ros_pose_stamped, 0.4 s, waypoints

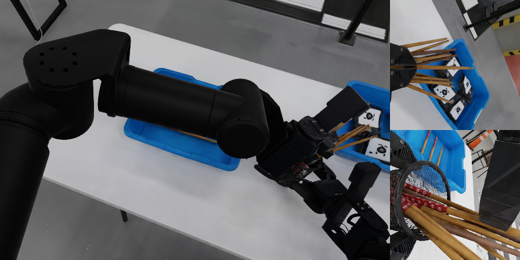R 515 -55 94, 64 66 -41, 55 -75 -36, 86. L 547 -99 204, 64 -39 -66, -56 -83 -6, 6. Camera 136 43 835, 42 18 -89, 40 -92 0
right_pose: {position: {x: 0.5151, y: -0.0548, z: 0.0940}, orientation: {x: -0.822, y: -0.165, z: -0.448, w: 0.309}}
right_gripper: {position: 0.0860}
left_pose: {position: {x: 0.5466, y: -0.0989, z: 0.2043}, orientation: {x: 0.867, y: -0.278, z: 0.402, w: 0.095}}
left_gripper: {position: 0.0058}

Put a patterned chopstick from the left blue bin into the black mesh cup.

right_pose: {position: {x: 0.5152, y: -0.0550, z: 0.0939}, orientation: {x: -0.823, y: -0.165, z: -0.448, w: 0.309}}
right_gripper: {position: 0.0447}
left_pose: {position: {x: 0.5369, y: -0.0937, z: 0.1861}, orientation: {x: 0.870, y: -0.274, z: 0.397, w: 0.102}}
left_gripper: {position: 0.0167}
